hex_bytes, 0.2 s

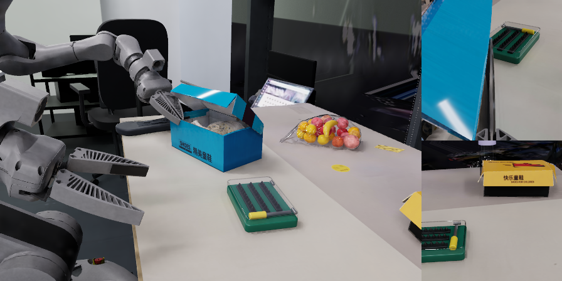R -102 233 421, 92 38 12, 13 1 -99, 119. L -88 266 878, 55 48 -68, -77 -1 -63, 3. Camera 358, 0 35 94, 100 0 0

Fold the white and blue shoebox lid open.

80080080080080080001A7DD7AF7C27447FA857FFF
